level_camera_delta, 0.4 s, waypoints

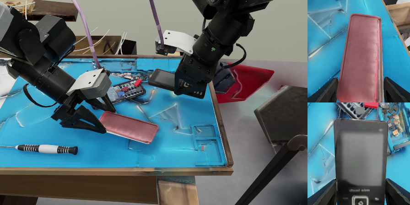R 70 361 383, -37 92 12, 33 1 95, 53. L -97 391 301, 73 65 -21, -22 -6 -97, 52. Camera 429, 1 75 66, 100 -2 0

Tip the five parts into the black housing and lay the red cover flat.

R500500500500500500493 L501512501503500500494
